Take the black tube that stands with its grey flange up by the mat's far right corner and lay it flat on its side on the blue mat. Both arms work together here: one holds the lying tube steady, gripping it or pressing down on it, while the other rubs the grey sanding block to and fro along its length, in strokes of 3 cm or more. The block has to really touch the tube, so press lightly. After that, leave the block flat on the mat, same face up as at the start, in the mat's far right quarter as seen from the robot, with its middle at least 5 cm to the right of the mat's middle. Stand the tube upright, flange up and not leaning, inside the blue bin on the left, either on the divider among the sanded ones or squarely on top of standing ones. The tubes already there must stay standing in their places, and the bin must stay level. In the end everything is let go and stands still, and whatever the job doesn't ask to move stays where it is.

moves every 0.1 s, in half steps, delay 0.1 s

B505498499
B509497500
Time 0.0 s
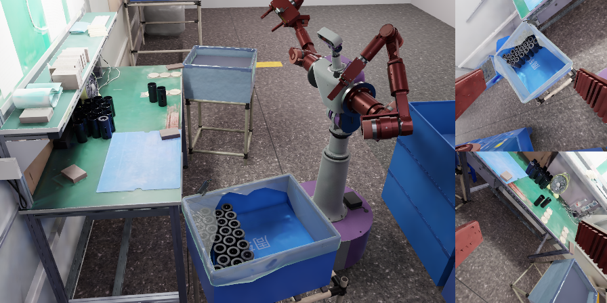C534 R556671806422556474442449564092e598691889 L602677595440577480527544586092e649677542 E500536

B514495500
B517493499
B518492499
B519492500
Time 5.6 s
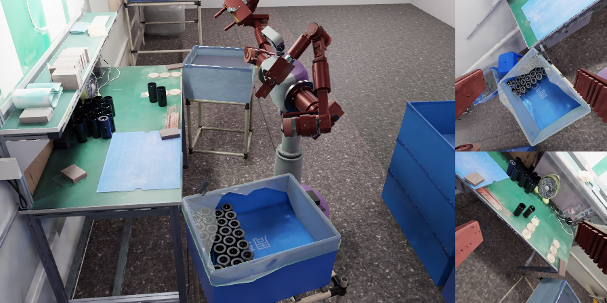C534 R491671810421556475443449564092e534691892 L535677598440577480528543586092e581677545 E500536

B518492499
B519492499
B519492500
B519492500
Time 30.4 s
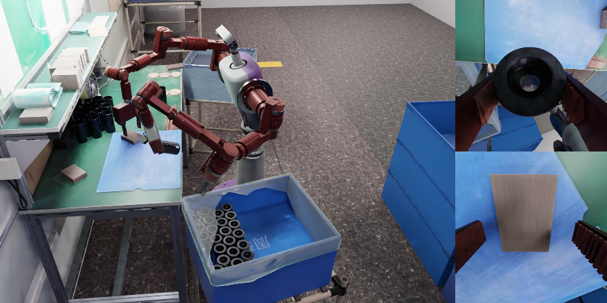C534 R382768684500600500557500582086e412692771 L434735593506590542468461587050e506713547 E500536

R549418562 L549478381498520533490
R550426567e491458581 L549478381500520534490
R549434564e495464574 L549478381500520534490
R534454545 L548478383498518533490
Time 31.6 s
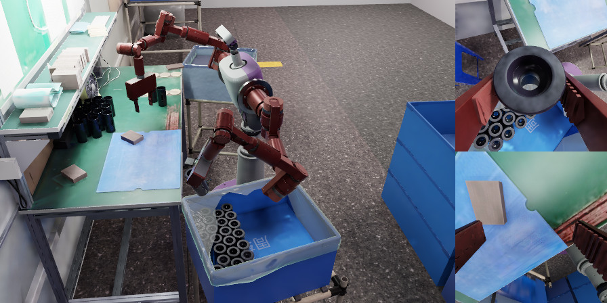C534 R396747702499600500557500582086e411678791 L479734541460582540534473590050e576725540 E500536

L623554508489504520490
L623554508489504520490
L623554508492504518490
L622552508492504518490
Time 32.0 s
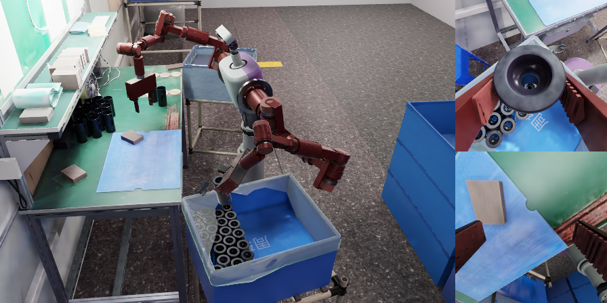C534 R396747702499600500557501582086e411678791 L501744543450579536542485590050e610721555 E500536

L619548509489504520490
L609548508492502518490
L599548507495502515490
L576544506496502511490
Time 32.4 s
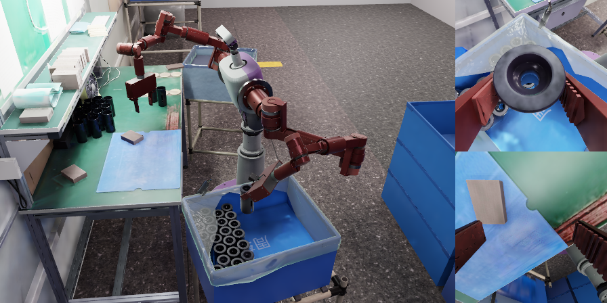C534 R396747701499600500557501582086e411678791 L525755545441574533546497589050e632721579 E500536

L557538506498500506490e523536552
L535526503
L518516502
L506508500
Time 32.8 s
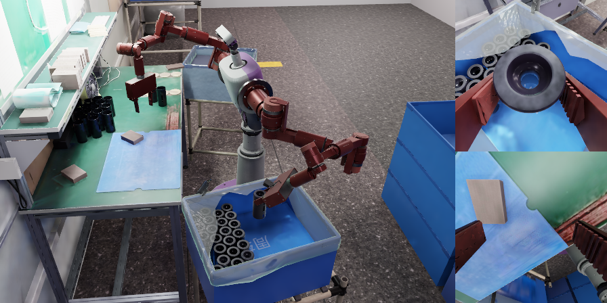C534 R396747701499600500557501582086e411678790 L536762546438571533547500588050e637726590 E500536

hold
hold
hold
L498510499
L497520501
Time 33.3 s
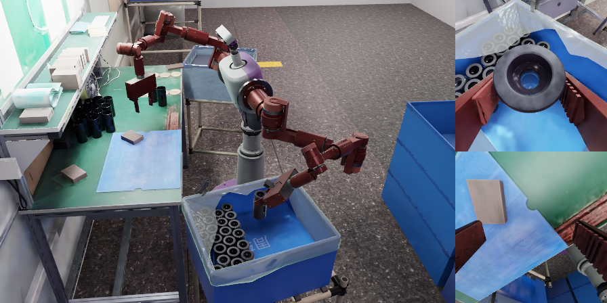C534 R396747701499600500557501582086e411678790 L536763546438572533547500588050e637727590 E500536

L494542500
L490558499
L489580501
L489598501
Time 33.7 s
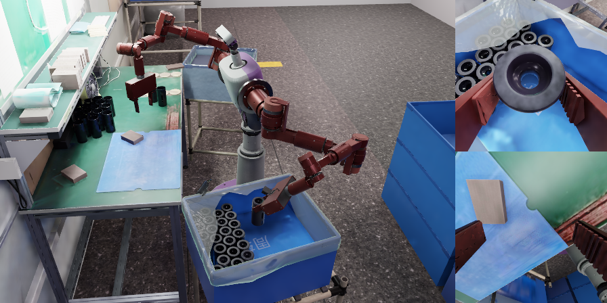C534 R396747701499600500557501582086e411678790 L534773546438572533547500588050e637729590 E500536

L494604500e496536505
L497602501e494540504
L497586501
L498574499
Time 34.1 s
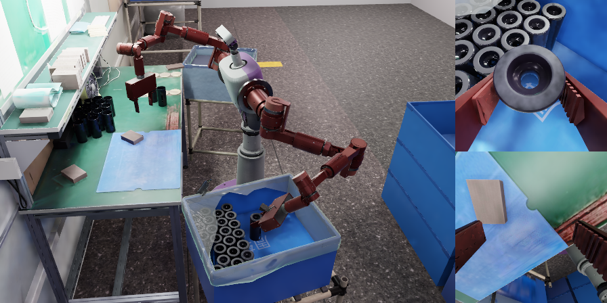C534 R396747701499600500557501582086e411678790 L533794546438572533547500588050e636735591 E500536

L500554500
L500538500
L500524500
L500516500
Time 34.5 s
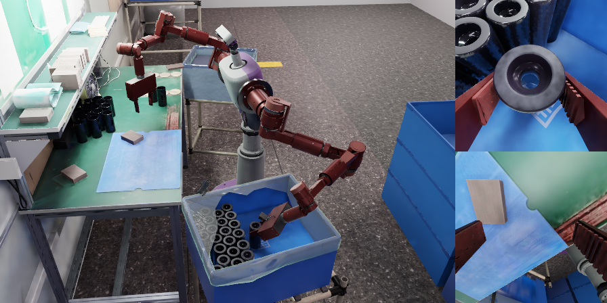C534 R396747701499600500557501582086e411678790 L533805546438572533547500588050e636738591 E500536

L500508500
L500504500
hold
hold
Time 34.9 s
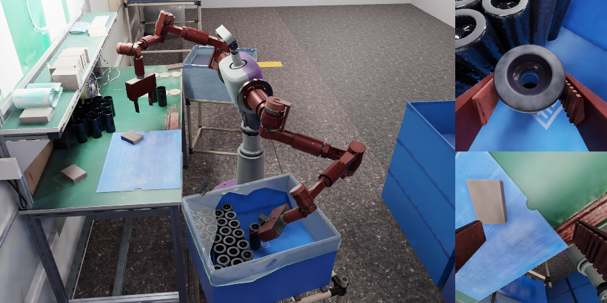C534 R396747701499600500557501582086e411678790 L533806546438571533547500588050e636738590 E500536

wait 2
L500502500500500500517
L501502498500500500517
L501500498500500500507
L500500500
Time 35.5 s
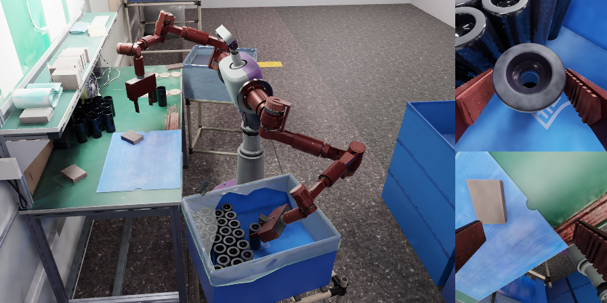C534 R396747701499600500557501582086e411678790 L533806546438571533547500588066e636738590 E500536

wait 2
L505494497
L510488495
L520476490
L528466486
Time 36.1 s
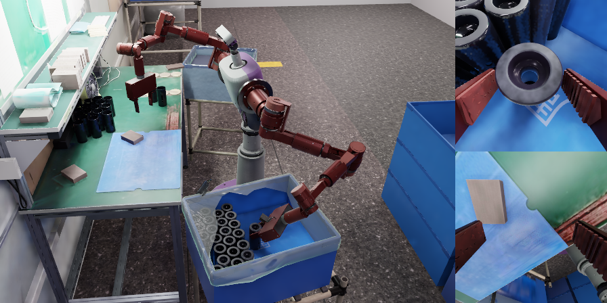C534 R396747701499600500557501582086e411678790 L535804545438571533547500588066e636737591 E500536

L528444484
L528424484
L523404488
L515392494
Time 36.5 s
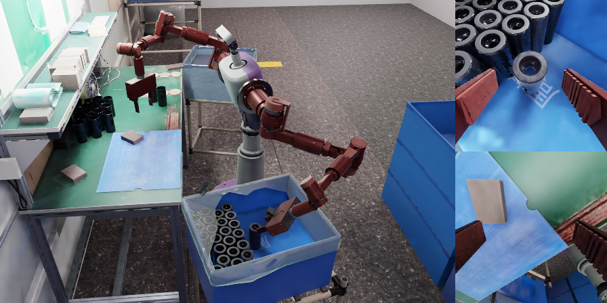C534 R396747701499600500557501582086e411678790 L541788542438571533547500588066e637734592 E500536

L508398496
L505408497e497496491
L503436497e495504490
L501460498
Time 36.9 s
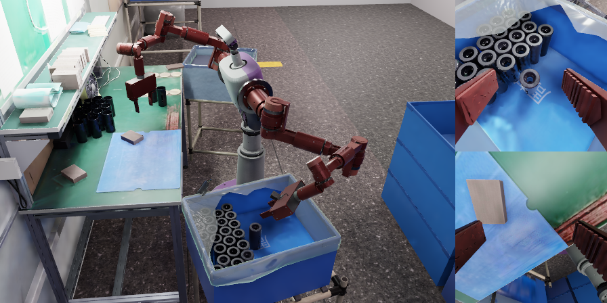C534 R396747701499600500557501582086e411678790 L543771541438572533547500588066e637732591 E500536

L500482500
L500496500
hold
hold
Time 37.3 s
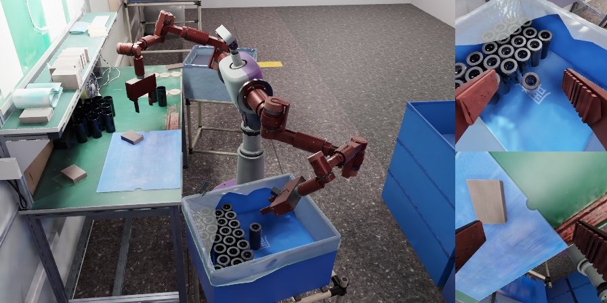C534 R396747701499600500557501582086e411678790 L542767541438571533547501588066e637732590 E500536

hold
hold
hold
hold
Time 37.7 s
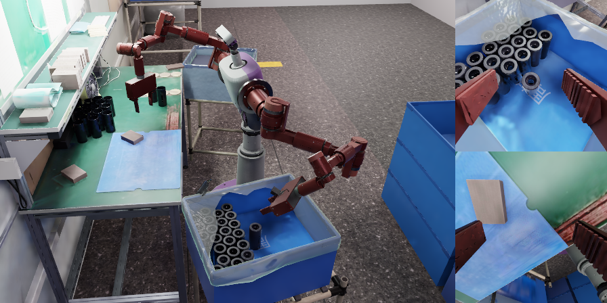C534 R396747701499600500557501582086e411678790 L542767541438571533547501588066e637732590 E500536

hold
hold
hold
hold
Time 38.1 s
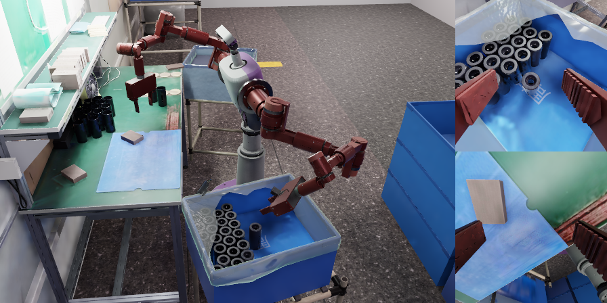C534 R396747701499600500557501582086e411678790 L542767541438571533547501588066e637732590 E500536

hold
hold
hold
hold
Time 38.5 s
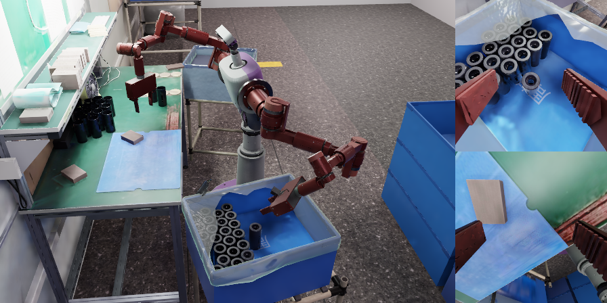C534 R396747701499600500557501582086e411678790 L542767541438571533547501588066e637732590 E500536

done
